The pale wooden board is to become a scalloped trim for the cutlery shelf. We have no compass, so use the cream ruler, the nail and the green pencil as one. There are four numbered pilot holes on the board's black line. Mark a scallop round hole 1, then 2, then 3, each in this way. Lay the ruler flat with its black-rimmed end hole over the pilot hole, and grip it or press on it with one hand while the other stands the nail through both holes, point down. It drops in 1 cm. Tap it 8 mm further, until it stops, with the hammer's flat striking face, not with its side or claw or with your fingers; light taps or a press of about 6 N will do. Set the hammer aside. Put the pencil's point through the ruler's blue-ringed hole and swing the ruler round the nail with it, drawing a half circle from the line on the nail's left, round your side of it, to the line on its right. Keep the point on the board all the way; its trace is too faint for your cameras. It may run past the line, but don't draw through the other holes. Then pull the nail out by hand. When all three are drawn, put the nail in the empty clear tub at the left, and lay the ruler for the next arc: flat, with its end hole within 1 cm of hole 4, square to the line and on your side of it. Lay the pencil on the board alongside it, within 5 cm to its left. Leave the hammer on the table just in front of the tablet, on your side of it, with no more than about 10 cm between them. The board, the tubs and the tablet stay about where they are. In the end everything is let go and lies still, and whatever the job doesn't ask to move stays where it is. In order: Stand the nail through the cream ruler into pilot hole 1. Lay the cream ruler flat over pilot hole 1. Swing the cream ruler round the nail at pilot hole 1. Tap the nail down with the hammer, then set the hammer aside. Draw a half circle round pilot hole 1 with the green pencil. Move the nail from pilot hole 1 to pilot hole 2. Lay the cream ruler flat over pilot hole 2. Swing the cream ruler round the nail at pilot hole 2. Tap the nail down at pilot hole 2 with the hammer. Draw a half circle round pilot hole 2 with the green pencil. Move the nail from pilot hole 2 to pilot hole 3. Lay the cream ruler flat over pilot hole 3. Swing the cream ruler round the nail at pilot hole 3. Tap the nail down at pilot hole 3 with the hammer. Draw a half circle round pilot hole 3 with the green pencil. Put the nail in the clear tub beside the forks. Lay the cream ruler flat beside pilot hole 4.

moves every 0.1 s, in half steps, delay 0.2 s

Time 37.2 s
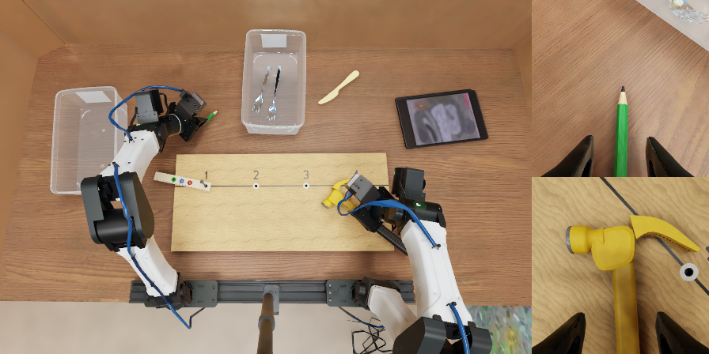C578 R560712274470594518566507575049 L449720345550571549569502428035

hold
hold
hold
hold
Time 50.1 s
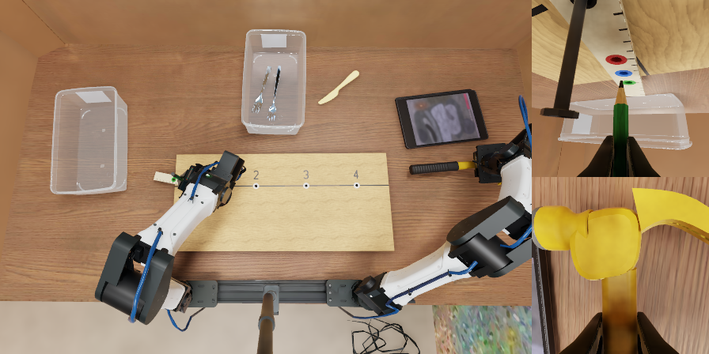C578 R653724307526594520509518402022 L436711293431566531460501408010

R494526505 L487510502494500492491
R495518504 L484510502494498492491
R494514502498498501529 L486510501492498493491
R490514500497498502529 L490508500494500495491
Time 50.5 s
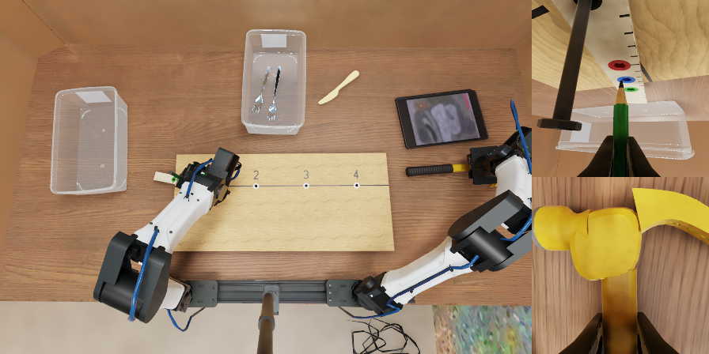C578 R654728307525595519509517402022 L435712294434569529461501408010

R490514500497498502522 L494506499496500495491
R490514500 L494504499
R492488499 L494502499
R492464499 L493502500
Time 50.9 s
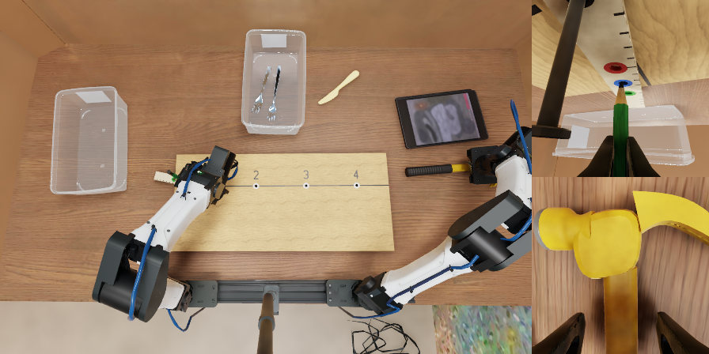C578 R654728307525595519508517402050 L435713294435571528461501408010

R494436502 L492502499
R496414505 L494500499
R500426507505498496500
R502444509508498494500
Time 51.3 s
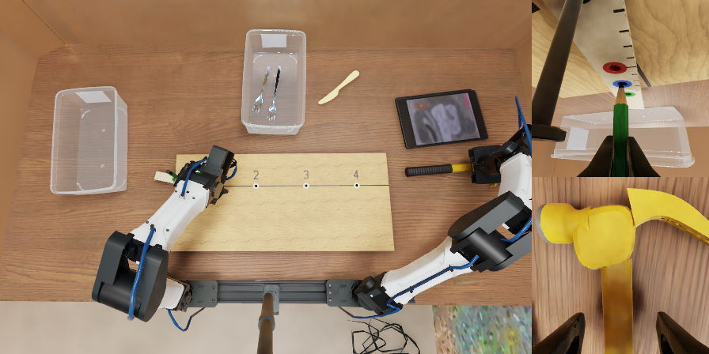C578 R652723305522597515508513401050 L434713294435571527461500408010

R496470505505498496500
R491486502
R493488500
R493488500
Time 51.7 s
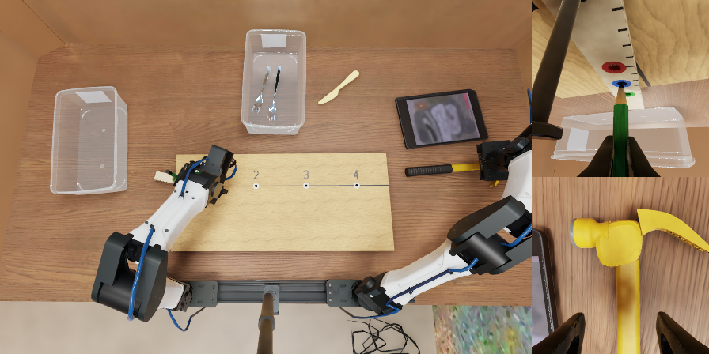C578 R654717307524596517508516402050 L434713294436572528461501408010

R493490500
R493492500
R492498499
R493504498
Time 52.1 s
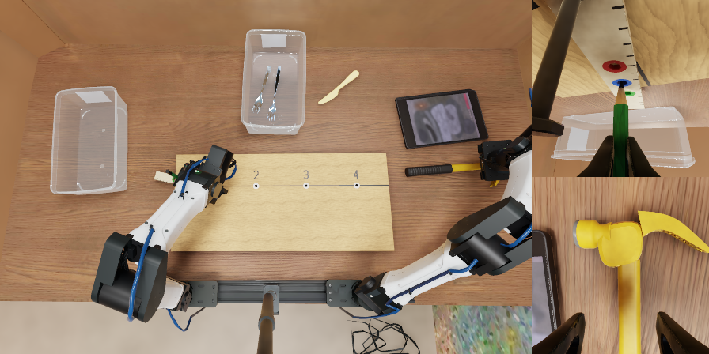C578 R654715307525595518508517402050 L434713294436571528461501408010

R493508498
R493510498
R494508499
R494508499
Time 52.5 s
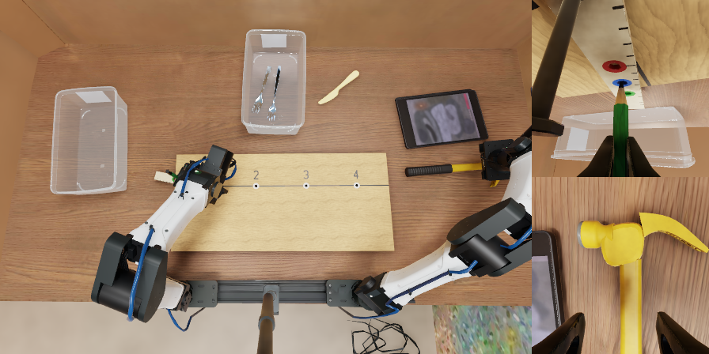C578 R653715307525595519509517402050 L434713294436571528461501408010

R497506500
R497506500
R499504498
R499504498
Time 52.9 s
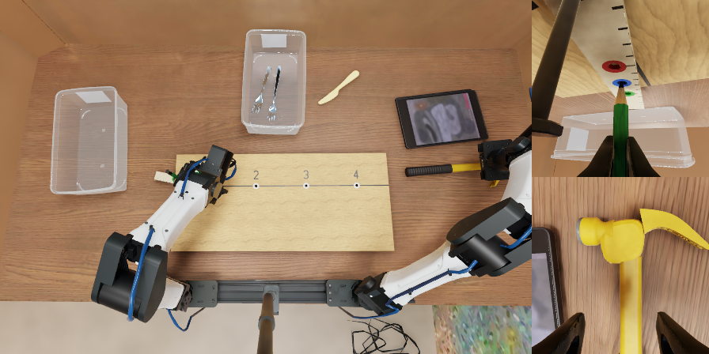C578 R653715307524595518509517402050 L434713294436572528461500408010

hold
hold
hold
hold
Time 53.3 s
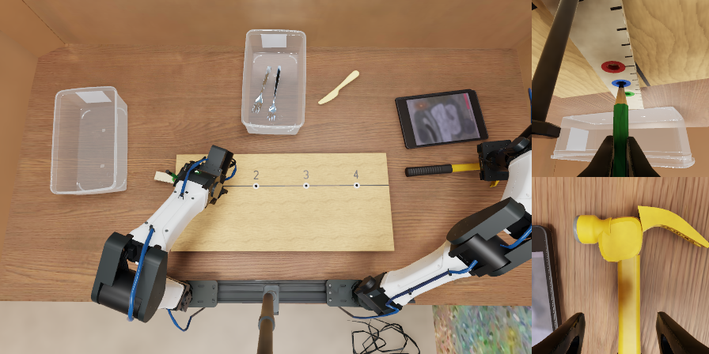C578 R653716306524595518509516402050 L434713294436572527461500408010

L502512496495500496491
L506522491490502490491
L506526475487496490491
L506530458483492490491
L509528448486486491491
L511528442488480491491
L516528441490478490491
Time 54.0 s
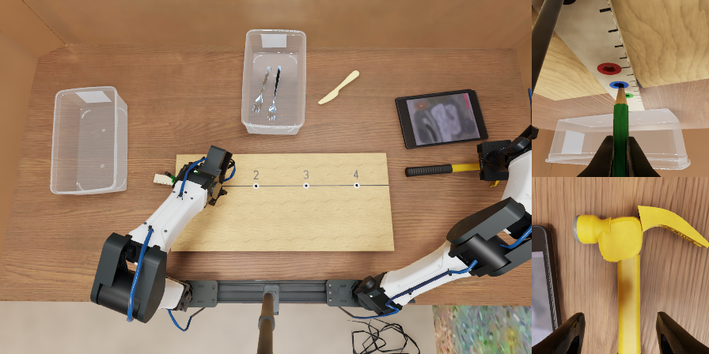C578 R653716306524595518509516402050 L433714291436573523464498407010

L523526443492476489491
L528526444493478488491
L533526448495478486491
L537524450495480486491
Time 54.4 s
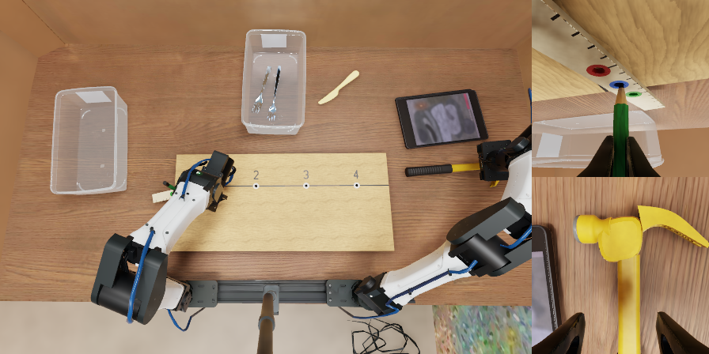C578 R653716306524595518509516402050 L433714285434573516473497404010

L541524452495482486491
L547524455496484485491
L548522457496486485491
L552522459496490485491
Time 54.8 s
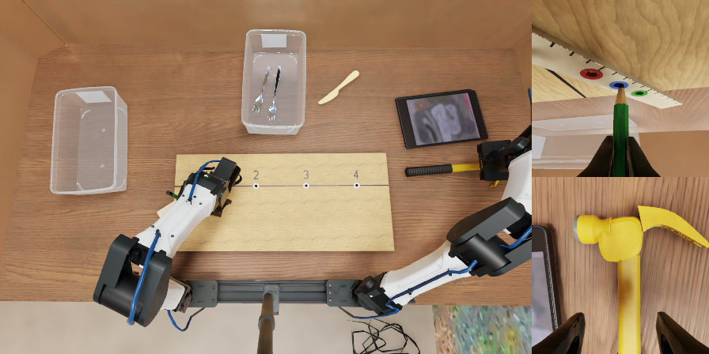C578 R653716306524595518509516402050 L437714279434574511481498402010

L554522462495494486491
L556520465495498486491
L558520467495502486491
L558520471495506486491
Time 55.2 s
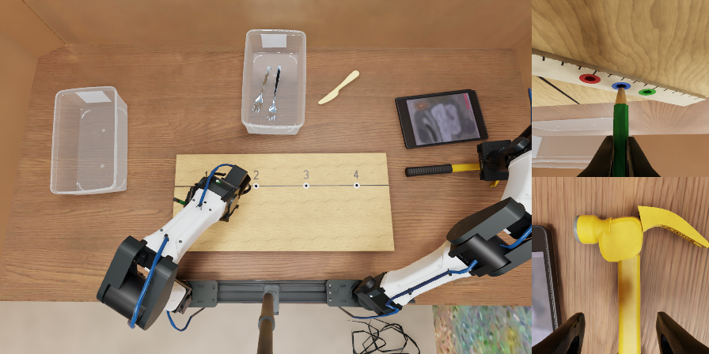C578 R653716306524595518509516402050 L442714275435575511482499402010

L561518475496510488491
L562518479494514489491
L562518483494518489491
L560516490496522491491
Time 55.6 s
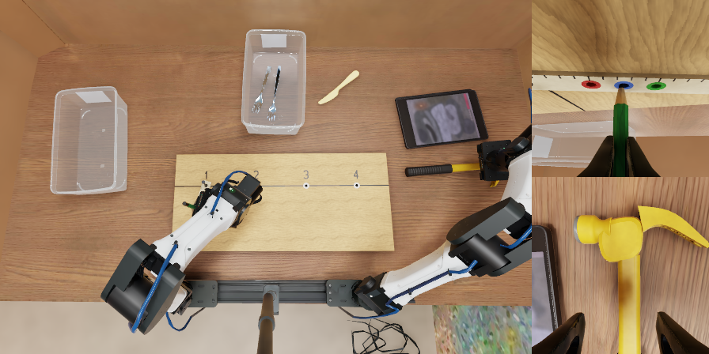C578 R653716306524595518509517402050 L448714273436575516476500403010

L561516495496526491491
L561514502497530492491
L559514506495532494491
L560514510496534495491
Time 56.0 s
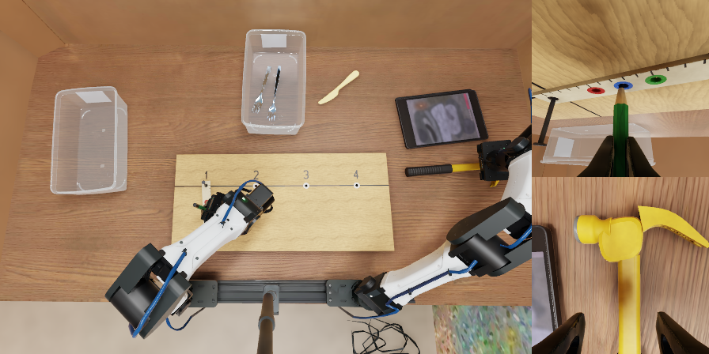C578 R653716306524595518509517402050 L455714273439575526462501407010

L558514514496536495491
L556514518495536496491
L554514522495536496491
L549514526496534498491
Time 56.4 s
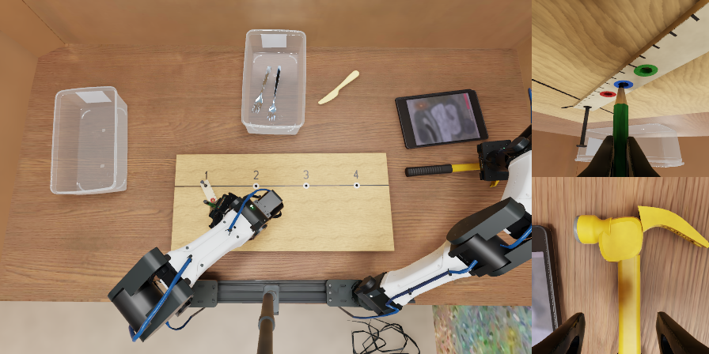C578 R653716306524595518509517402050 L461714275443574535449501414010

L546514531496532498491
L538514531494530499491
L534516532493528500491
L527516532491528502491
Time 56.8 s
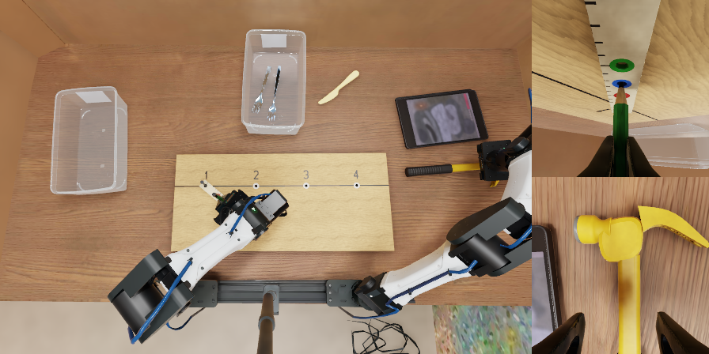C578 R653716306524595518509517402050 L467713281451574546434503425010

L522516533490526503491
L515518534488524504491
L511518534488524504491
L506518535488522504491
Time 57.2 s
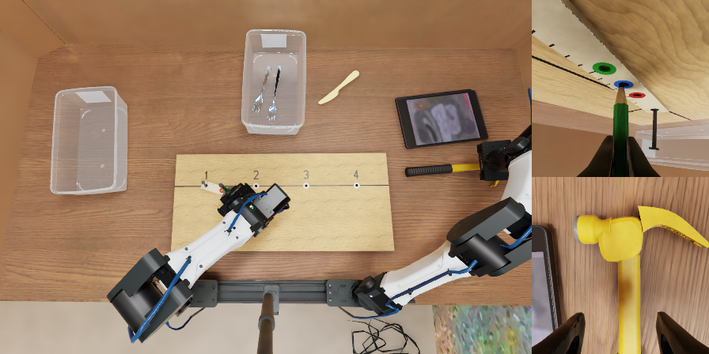C578 R653716306524595518509517402050 L470713288457574552426504433010

L501520534486522505491
L496518531488520507491
L493516528489516506491
L496504515497510510491
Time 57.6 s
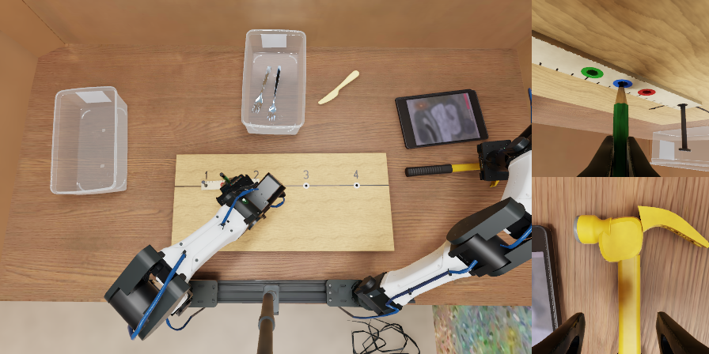C578 R653716306524595518509517402050 L470713294461574554421504439010

L499490506505504514491
L503482500510502513491
L503474500511502512491
L505466506506508501491
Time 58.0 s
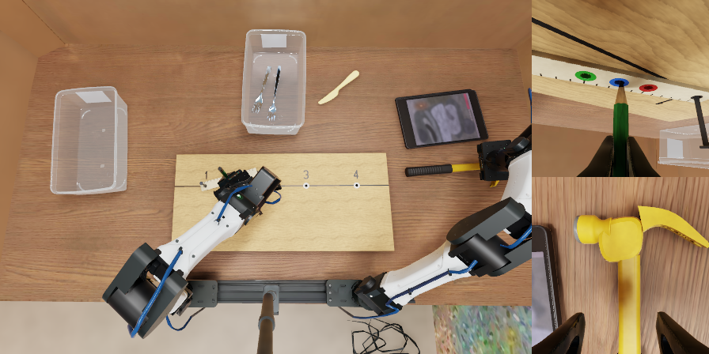C578 R653716306524595518509517402050 L468713296461574555419502441010

L506456511500512490491
L507466510500512490491
L508484507496510495491
L511502502494508499491
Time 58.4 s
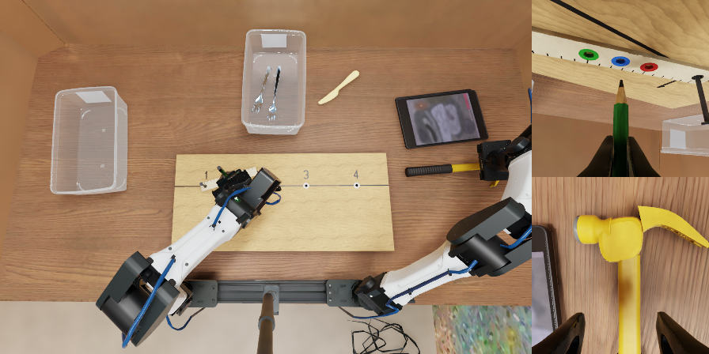C578 R653716306524595518509517402050 L468707297464572559418505443010

L510504503496504498491
L508504504
L507502502
L507502502
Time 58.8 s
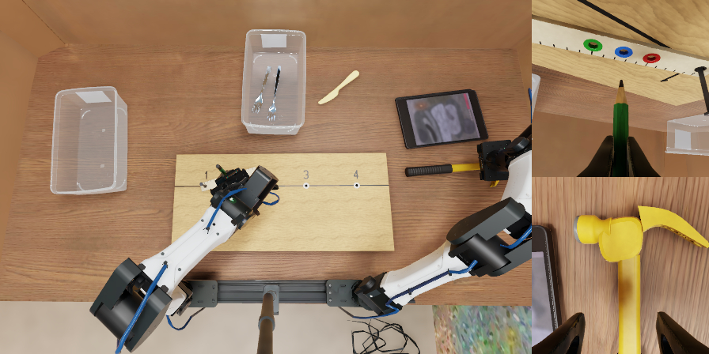C578 R653716306524595518509517402050 L469707297465573559416504445010

L505500504
L505500504
L505500504
L504500505
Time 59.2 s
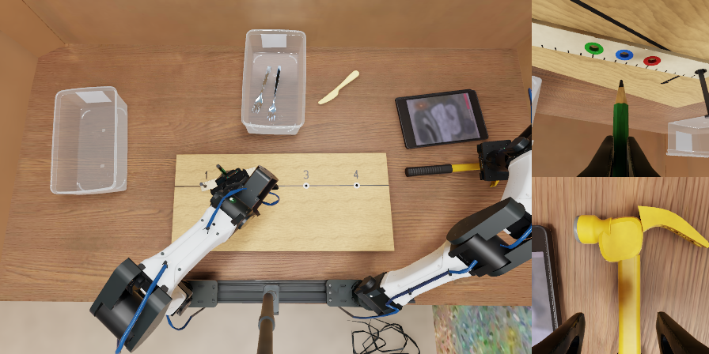C578 R653716306524595518509517402050 L469707297466574558416504446010

L504498505
L504500505
L502500503
hold
hold
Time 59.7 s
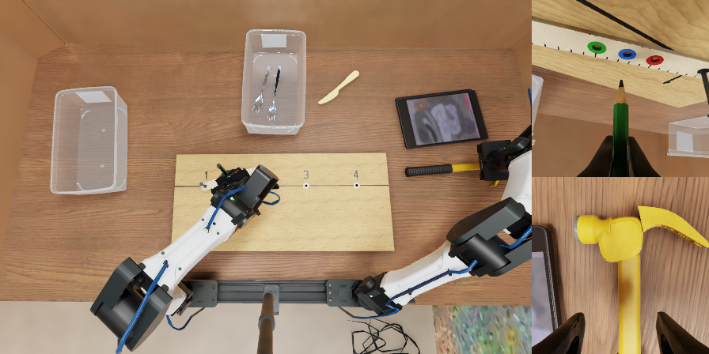C578 R653716306524595518509517402050 L469707297466574558416504446010

hold
R480500500500490500500 L492496503490496493491
R459500498501482502500 L482494506479490486491
R408496497502458503500 L464496515456474465491
R371480501508438501500 L453502517441464447491
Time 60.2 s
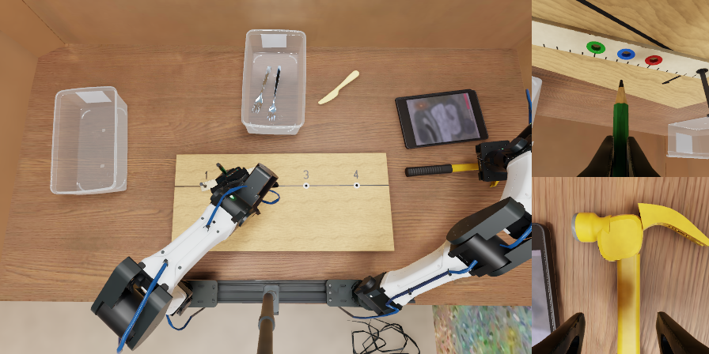C578 R650719305522596517511515402050 L467706298466577554418503443010

R339472505511420502500 L454514522434452425491
R326474508514410502500 L464524519436446411491
R321484504512404503500 L474534515442442399491
R320490500514402505500 L482534513449438391491
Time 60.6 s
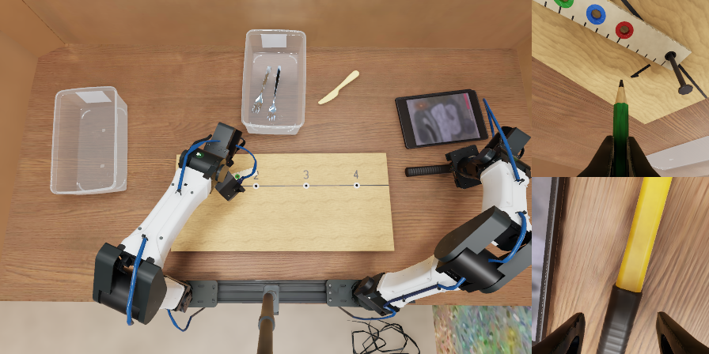C578 R626717304514595526544518412050 L453706303479597516438500422010

R318490501517398502500 L491534514459434386491
R318488501520396503500 L496530518468432384491
R316486500522392503500 L503532518476436388491
R316488498524392505500 L509532518484438395491
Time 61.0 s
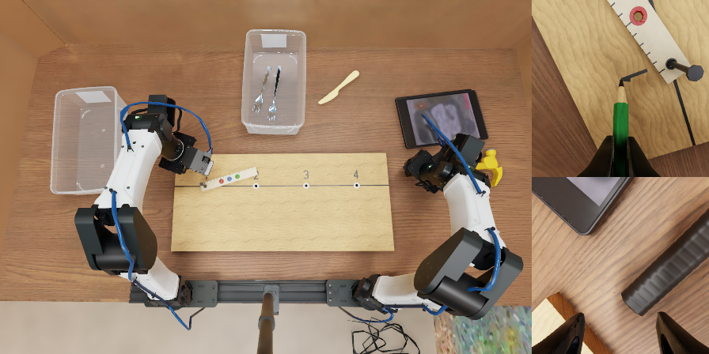C578 R600718303499594534578522441050 L444713305522597495469502405010

R315488496525390506500 L520534517492456419491
R314490494526388508500 L527536510496470441491
R312488493529388508500 L532532496494484462491
R313488490530386510500 L530528487492492473491
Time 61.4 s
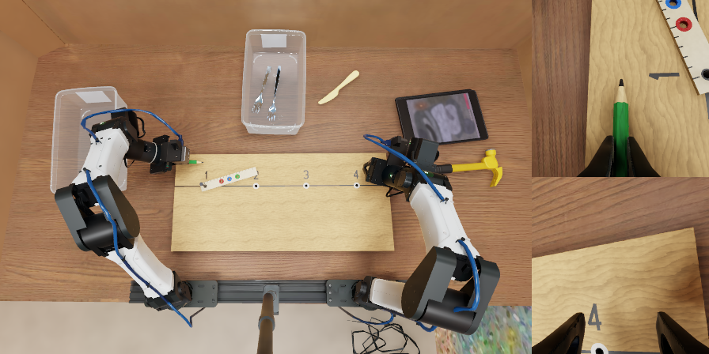C578 R570717302477591536596527495050 L439721309563578502500502400010

R312486488531388514500 L525516484491494482514
R313490487532388516500 L521512482492496486511
R314494489530392520500 L518506481492496489508
R313488497534392522500 L517502480492496489500
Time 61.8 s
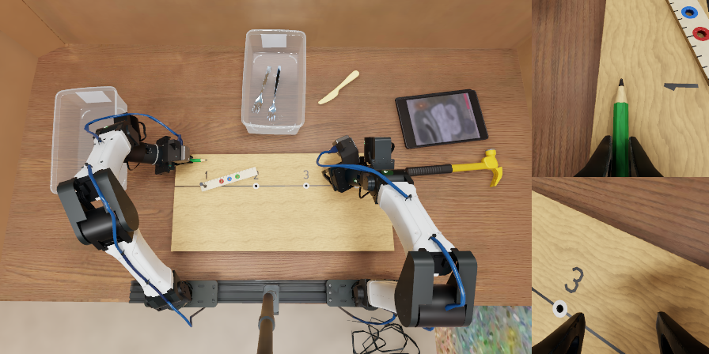C578 R536717299452584525576526560050 L442724310570571505504503400021

R311480501536396525500 L522480479482490493500
R312478498537398530500 L523460478475482496500
R315480496535402534500 L521444474452456506538
R315482493534406535500 L519430478436434518538
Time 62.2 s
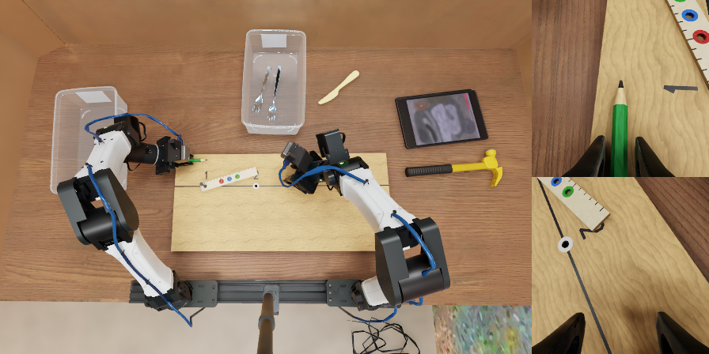C578 R506717298436577505530518594050 L442724309571571503507497400021

R341484491528420534500 L522430473420410527517
R364486489523432530500 L522444466410394533500
R418486494515456524500 L520462457408378534500
R452488499509472518500 L517472452409368535500
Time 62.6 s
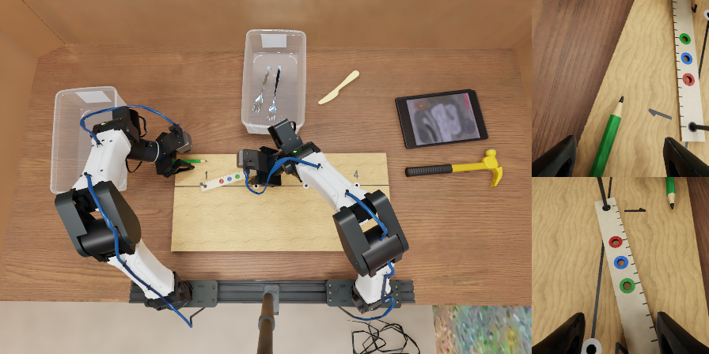C578 R480716297428568486484504599050 L444713308560580503543472414058

R478492501502486513500 L516474451419358535500
R485494504499492508500 L514474452429352535500
R488498501496494508500 L513476450441346534500
R488498501495496506500 L511478452451342534500
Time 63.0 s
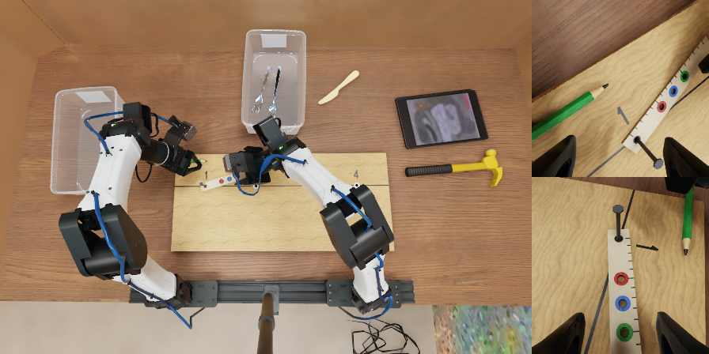C578 R475715296427566482475498597050 L448708303542591501587460472058

R488500501495496506500 L513482450462336529500
R490500503495496506500 L510486450472334526500
R493500500496496505500 L507496450483334520500
R496498501 L504502452492338516500
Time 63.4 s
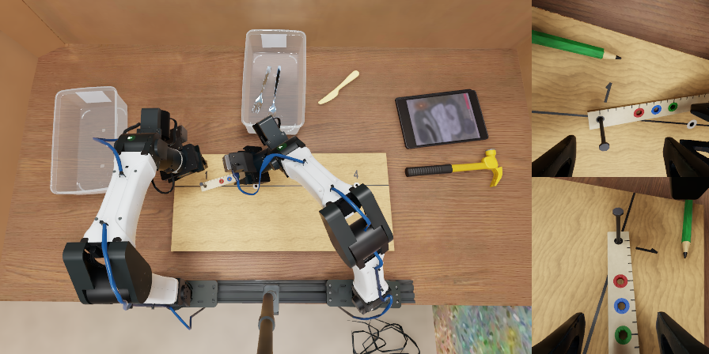C578 R474715297426564481473498596050 L452704299524597508586475545058

R498496501 L498522457492366513500
L491536464491396512500
L487566472481432512500
L488586477474460512500
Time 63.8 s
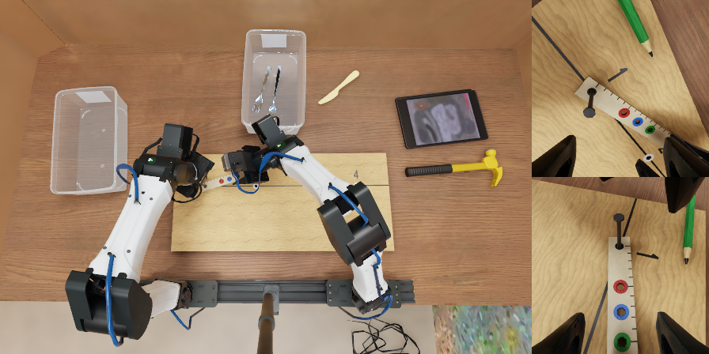C578 R473715296425563479472498596050 L455706295509598516541482589058

L490598477471480512500
L492596473471490512500
L494564475482494509500
L496544475486496508500
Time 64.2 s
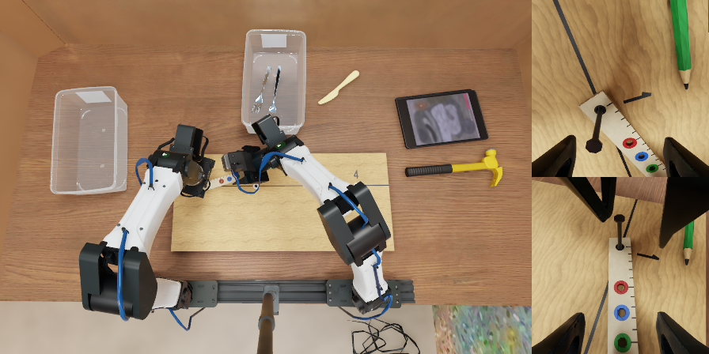C578 R473715296425563479472498596050 L454718295504600505527494596058

L496524478492498506500
L496520478492500506500
L496516478494500505500
L496516478494500505500
